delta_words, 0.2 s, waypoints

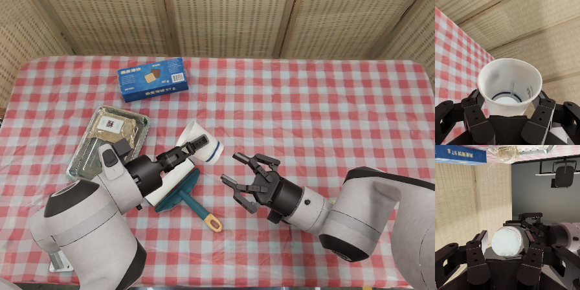R 40 659 191, -87 -10 48, -48 -5 -88, 50. L -41 604 230, 78 20 59, 37 -92 -17, 65. Camera 860, 0 94 35, 100 -1 0

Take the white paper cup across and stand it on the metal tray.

R left 17 up 2 near 11 tipnear 7 tipright 10 L left 25 down 11 away 2 tipaway 4 cw 4 tipleft 3
